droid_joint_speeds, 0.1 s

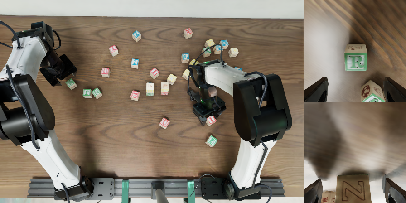R joints 14 123 74 -70 7 -12, 252 -210 15, -43 -25 -87, 48 -88 1, 63. L joints 14 123 97 -64 0 -25, 400 356 73, -1 1 -100, 64 -77 -1, 58. Camera 62 34 787, 32 -2 -95, 0 -100 2

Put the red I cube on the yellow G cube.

[0.00, 0.01, 0.02, 0.00, 0.00, -0.01, 0.37, 0.00, 0.00, 0.00, 0.00, 0.00, 0.00, 0.39]
